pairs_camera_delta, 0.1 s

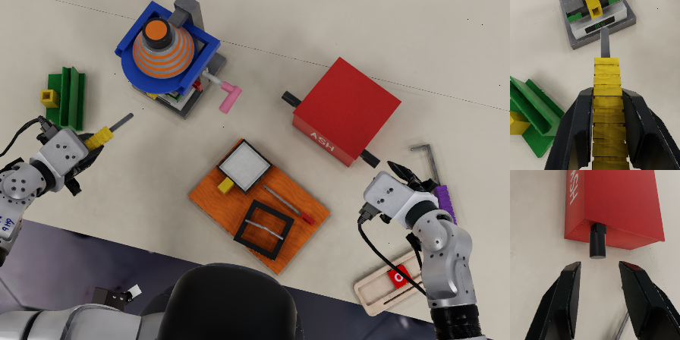R 209 7 852, -31 -55 77, 55 -77 -33, 31. L -264 -43 864, 50 -48 72, 63 77 8, 20. Camera 911, 0 -23 -97

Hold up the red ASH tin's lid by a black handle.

R: position x=+0 y=+0 z=+0 rotation rx=+0.1 ry=+0.0 rz=+0.0 grip=+1 | L: position x=-12 y=-9 z=-1 rotation rx=+1.7 ry=-7.1 rz=+9.5 grip=-14
